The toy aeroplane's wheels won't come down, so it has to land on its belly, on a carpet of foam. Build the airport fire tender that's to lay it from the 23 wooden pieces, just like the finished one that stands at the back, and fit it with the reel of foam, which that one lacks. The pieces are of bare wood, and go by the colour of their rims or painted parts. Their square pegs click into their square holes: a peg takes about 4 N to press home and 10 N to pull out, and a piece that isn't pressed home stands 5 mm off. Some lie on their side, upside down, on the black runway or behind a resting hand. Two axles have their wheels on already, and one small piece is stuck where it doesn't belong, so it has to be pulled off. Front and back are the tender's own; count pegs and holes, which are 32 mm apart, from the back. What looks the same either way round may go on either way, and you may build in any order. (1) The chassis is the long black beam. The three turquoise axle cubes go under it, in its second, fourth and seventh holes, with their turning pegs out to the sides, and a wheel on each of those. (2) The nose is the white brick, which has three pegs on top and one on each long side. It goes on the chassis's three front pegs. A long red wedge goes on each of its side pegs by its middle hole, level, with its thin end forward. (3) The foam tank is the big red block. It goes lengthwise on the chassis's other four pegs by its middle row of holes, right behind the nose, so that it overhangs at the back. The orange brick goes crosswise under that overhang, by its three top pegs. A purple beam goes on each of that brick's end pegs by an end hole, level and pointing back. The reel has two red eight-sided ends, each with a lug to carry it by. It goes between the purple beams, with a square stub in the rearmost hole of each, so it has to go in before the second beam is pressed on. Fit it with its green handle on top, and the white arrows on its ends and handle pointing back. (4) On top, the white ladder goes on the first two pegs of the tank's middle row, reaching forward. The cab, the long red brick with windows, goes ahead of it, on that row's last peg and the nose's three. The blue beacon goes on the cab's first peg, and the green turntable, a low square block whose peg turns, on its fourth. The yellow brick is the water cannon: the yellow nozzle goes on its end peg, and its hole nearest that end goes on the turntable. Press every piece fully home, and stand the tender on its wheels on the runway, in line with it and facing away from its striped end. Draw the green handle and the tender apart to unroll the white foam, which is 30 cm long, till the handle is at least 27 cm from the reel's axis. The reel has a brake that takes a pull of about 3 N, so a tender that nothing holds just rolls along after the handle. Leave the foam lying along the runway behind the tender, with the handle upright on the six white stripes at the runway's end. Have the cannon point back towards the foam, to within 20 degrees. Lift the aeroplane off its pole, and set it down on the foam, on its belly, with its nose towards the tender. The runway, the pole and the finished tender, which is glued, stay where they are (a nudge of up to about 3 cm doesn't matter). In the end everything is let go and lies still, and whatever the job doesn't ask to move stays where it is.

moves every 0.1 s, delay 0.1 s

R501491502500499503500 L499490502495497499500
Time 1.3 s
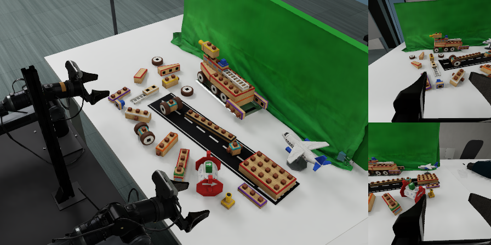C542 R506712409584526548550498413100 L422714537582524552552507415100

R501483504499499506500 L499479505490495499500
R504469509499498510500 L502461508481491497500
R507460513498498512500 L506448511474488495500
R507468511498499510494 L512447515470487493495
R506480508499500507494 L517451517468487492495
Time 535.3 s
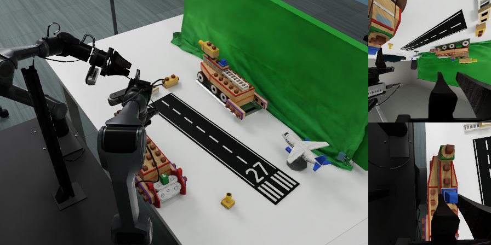C542 R456714475482595527583500556031 L449694531591542498503500600037

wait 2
R500502500
R500504500
R500505500
R500506500
R500507499
R501508497498499500490
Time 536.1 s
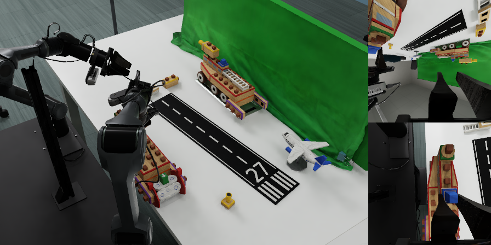C542 R456715476482594529583500555031 L449694531591542498503500600037

R501510495497499500490
R501511493495499499490
R502513492494499499490
R502514491494499499490
R501514491494499499490
R501514491494499499490
R501513491494499499490
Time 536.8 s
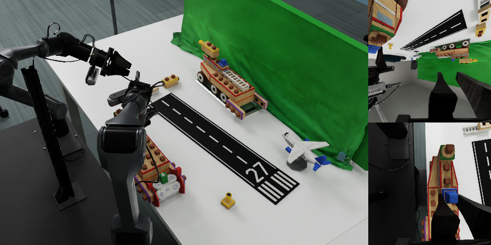C542 R456715476481594530583499556031 L449694531591542498503500600037

R501513491494499500490
R502513491494499500490
R501511493495499500490
R501510493495499500490
R501508493496499500490
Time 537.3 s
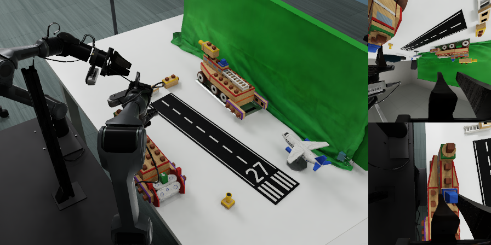C542 R456716476481594529583499556031 L449694531591542498503500600037

R501508494496500500490
R501508494496500500490
R501508494496500500490
R501508494496499500490
R501508494496499500490
R501508494496500500490
R501508494496500500490
R501508494496500500490
R501508494496499500490
R500503497498500500490
R500498500500500500490
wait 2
R500500500500500500523
R500500500500500500523
R500499500500500500518
R501492505
R501490507504501500500
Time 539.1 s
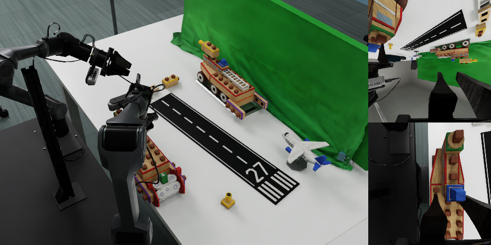C542 R456719474481595524583502556052 L449694531591542498503500600037

R501490507504500500500
R501491507504500500500
R501493505503500500500
R501495503
R501496502
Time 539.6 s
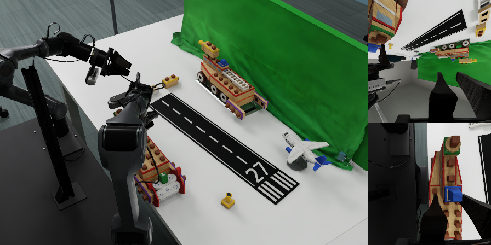C542 R456718475481595526583501556052 L449694531591542498503500600037

R501497502
R501498501
hold
hold
hold
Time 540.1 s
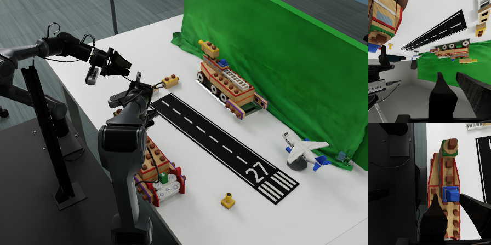C542 R456717475481594527582500557052 L449694531591542498503500600037

hold
R502490497501501500500 L501510507507501503500
R504480495 L501519515514502507500
R505472491 L500533526527505513500
R505470487 L500546535536507518500
R503482488497500500500 L498551539543511522505
R502493491497500500500 L497552539546515524505
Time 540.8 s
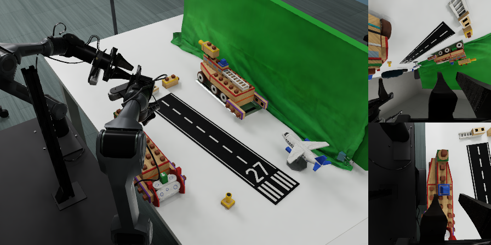C542 R458707474481593531583498556052 L449703538585553505512473595038

R501500495497500500500 L496548538547519525505
R500502496 L496544536547522526500
R500502496 L497540534547525526500
R500502497 L498535532547527526500
R500502497 L500530530546529525505
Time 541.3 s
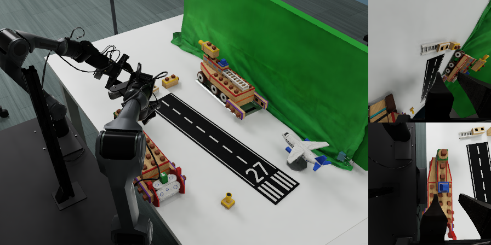C542 R458706473481594529582499557052 L448722552567571521552435556044

R500501499 L503526528545530525505
R500501499 L505521524543530524500
L507516521540530522500
L511513518540532522500
L515511516542534522500
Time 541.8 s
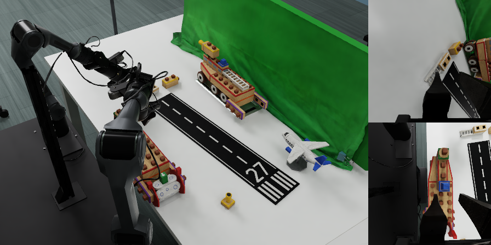C542 R458706472481594528582500557052 L449733561555575538583445490048

L518509513542535522506
L520506510542534520506
L518503507535529516500
L516501504529524512500
L511499502518515507500
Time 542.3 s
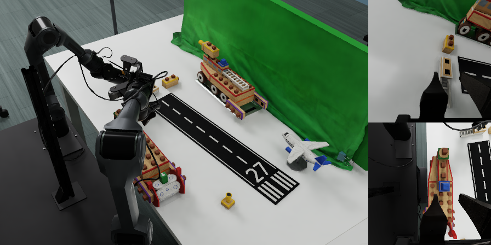C542 R458706472481594528582500557052 L456737565554568549575488435053

L507498501510508503500
L504498501505503501500
L504498501503502500500
L504497501503502500500
L503497501503501499500
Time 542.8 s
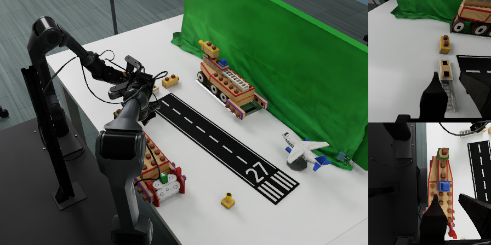C542 R458706472481594528582500557052 L457738565555566551569498427053

L503497501
L502498501
hold
hold
hold
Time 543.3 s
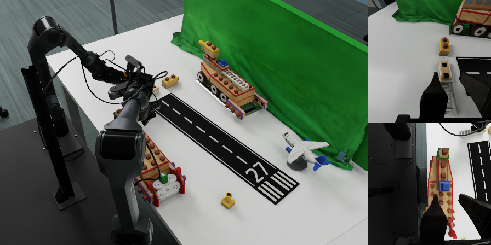C542 R458706472481594528582500557052 L458737565556564552568499427053

hold
L505506504
L509511507
L512511510
L510504510
L510501510
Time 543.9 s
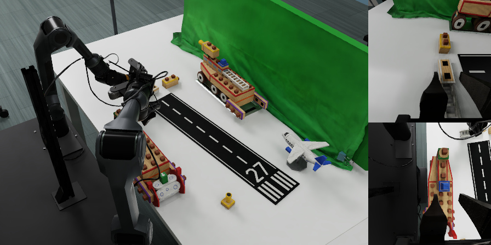C542 R458706472481594528582500557052 L460742566556566550567501426053

L509500511
L508501511
L508501511
L507500511
L507500511
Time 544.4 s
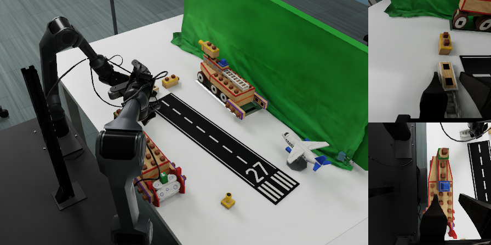C542 R458706472481594528582500557052 L462744568556566550567501425053

L507500511
L505498509
L504496508
L503495507500499498460
L503495507500499498460
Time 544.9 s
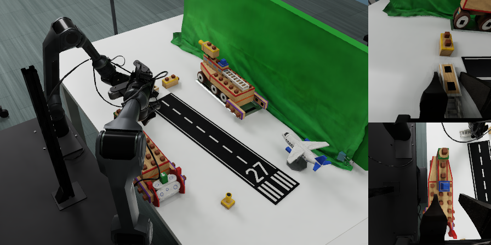C542 R458706472481594528582500557052 L464745569556566550566500425046

L502496506500498498461
L502496505500498498470
L501497504500498499470
L500498503500499499470
L500499502
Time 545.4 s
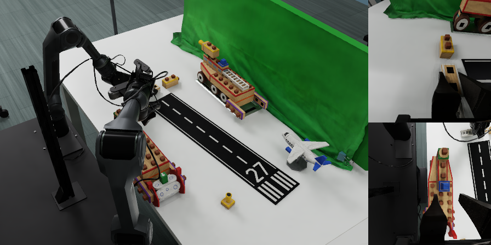C542 R458706472481594528582500557052 L465745570557565551567500426031

hold
hold
hold
R512501505504504496500
R524501509508507493500
R543497516516511486500
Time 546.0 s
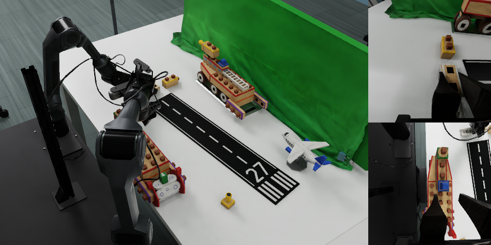C542 R460707473483594529583498555052 L464744571557565551567499426031

R557491521522514481500
R564479522529513477500 L500489500
R565471521533512476500 L500479499
R556462518535507476500 L507477481486497497490
R547456515537502476500 L513479462472495494490
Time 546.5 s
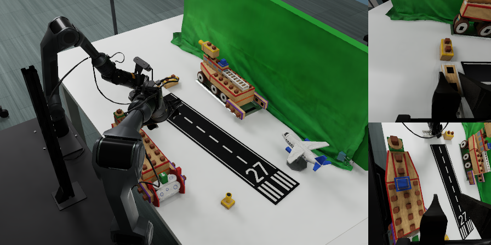C542 R483704480515581557585460534052 L465741571557565551568498427031

R528453511536496478500 L517482441460494493490
R513452507535491479500 L518482428454495494490
R501462504526491485500 L515478423455497496490
R497472502517493491500 L511474421457498497490
R495480500511495495500 L507472420459500499490
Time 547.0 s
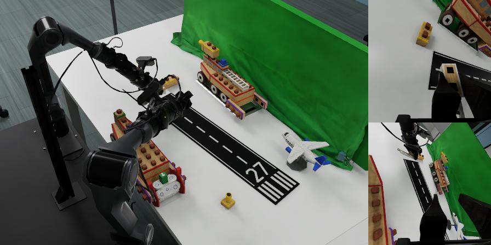C542 R493691484528546585569429515052 L472732549560578518572458445031

R495485499508496497500 L505472419460502499490
R491484498510494496500 L504472418461505499490
R487483497512491496500 L504472417461507498490
R473477491517484493500 L505466419462509496490
R460474486522477492500 L505459421463510494490
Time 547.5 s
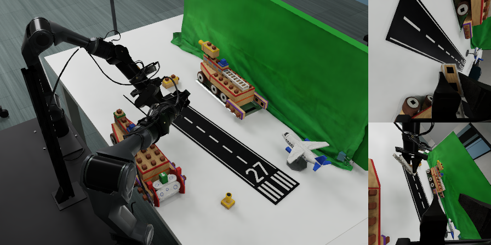C542 R491688483523534591564424512052 L475723519561575475571434475031

R445477480522471493500 L504450426465511491490
R437482475520469495500 L503443429466512489490
R442489475514472498500 L501439437468512487490
R451493477510477499500 L499436444469512486490
R470494485507486501500 L497443456475510487490
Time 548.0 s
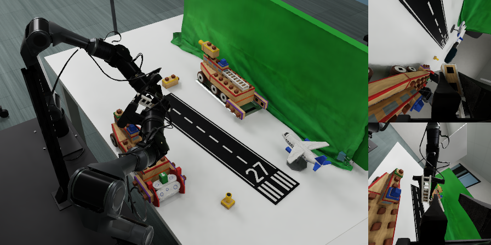C542 R472683475490512599553417515052 L478705493564548440562421503031

R484494491505493501500 L496450465480509488490
R493494495503497501500 L495466477488507491490
R496493496 L495478485493505494490
R497493497 L495486490497504496490
R497493497 L494489491498504496490
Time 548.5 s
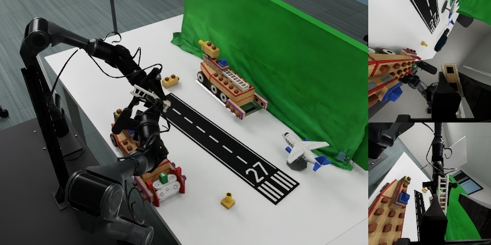C542 R467683473482509598552416517052 L479693484564529429555418516031

R497495498 L494489492498504496490
R498497499 L494489492498504496490
L495492493498503497490
L497495495
L499498498
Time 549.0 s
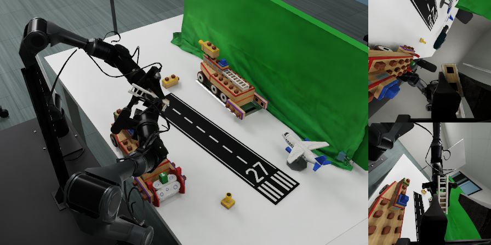C542 R466681472481507598552416516052 L478691483563526427553417516031

hold
hold
hold
R500501507
R501502515
R501502520
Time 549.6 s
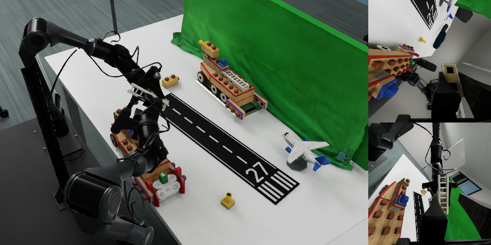C542 R466681473481506598553416515052 L478690482563525426552416516031

R501500521
R501500519
R502500513
R503500512
R502501512500501498500
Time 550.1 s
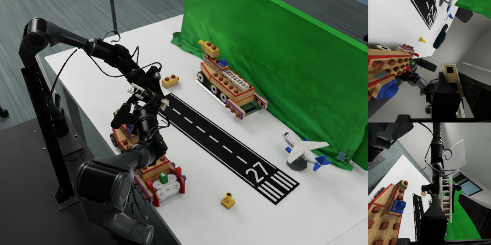C542 R465682478480506598553417516052 L478690482563525426552416516031

R502502513
R502502513
R502501513
R502500511
R502500508
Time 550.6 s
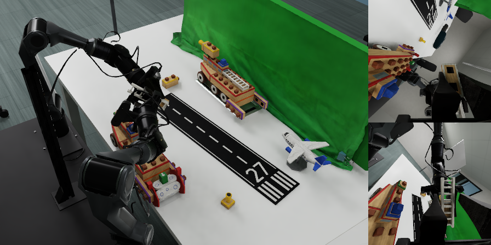C542 R464682482480505598552416515052 L478690482563525426552416516031

R503501506
R503502505499501500460
R503502505499501499460
R503502505499501499463
R502502504499501499471
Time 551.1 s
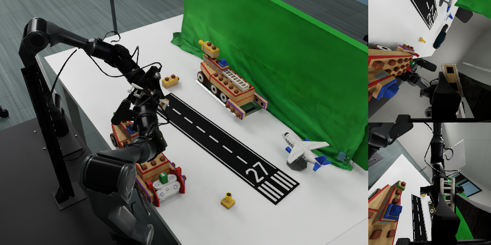C542 R464682482480505598552416515030 L478690482563525427552416516031

R502502503499501500471
R502501502499501500471 L499500498
R501501501 L499501498
R501501501 L499500498
L499500498
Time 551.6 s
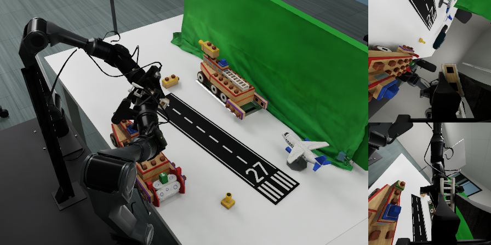C542 R465682483481506598552416515030 L478690483564525427552416516031

L499500498
L499500498
L499500497
L499500498
L499500498
L499500498
L499500498
L499500498
L499500498
L499500498
L499500498500501500523
L499500498500501500523
L499500499500501500518
R498496498 L503501508
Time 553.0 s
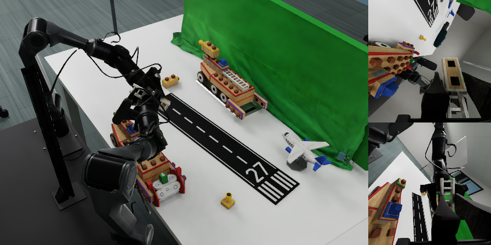C542 R466684484482508598552416517030 L477690480560524424553417515052

R498494498 L504502510501496500500
R497494498 L504502509501497500500
R497495498 L504502507501497500500
R497495498 L503502506
R498496498 L502502504
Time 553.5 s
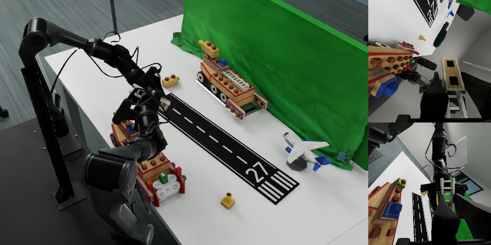C542 R465684484482508598552416516030 L477690481561524425553417516052

R499497499 L502501503
hold
hold
hold
hold
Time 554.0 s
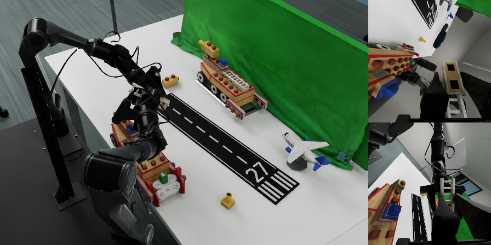C542 R465682484481506598552416515030 L478690482563525426552416516052

hold
L494498508
L489495516501499500500
L483493530501497500500
L479490539500496500500
R511503504497505500490 L487494548499491501500
R521506508494510500490 L496498552499487501500
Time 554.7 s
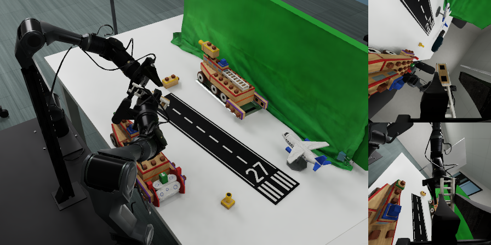C542 R465683484481507598552416515030 L474688495569526432550416519052

R539514511487519500490 L500500545500487501500
R552520513482526501490 L500500536500489501500
R555530508475528503490 L499500519499495501500
R552538502471527505490 L498499507
R538535498475521505490 L498499501
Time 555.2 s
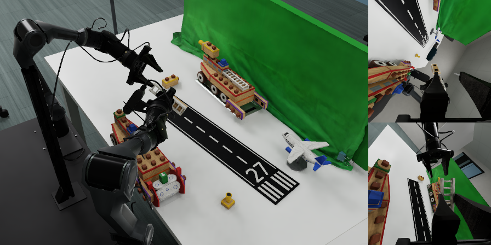C542 R481687487509525596557420516030 L474688511579526444547416527052

R525528496481515505490 L498499498
R514520496488509504490 L498499498
R508515498491506503490 L498499497
R506515498491505503490 L498499497
R505516497490505504490 L499499498
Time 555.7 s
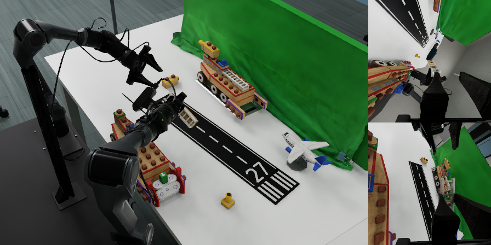C542 R489695485523545586564426521030 L474688512579526444548417528052

R505526489481507508490
R503535481472509511490
R491540473466507516490
R480540468463505519490
R466534463463500521490
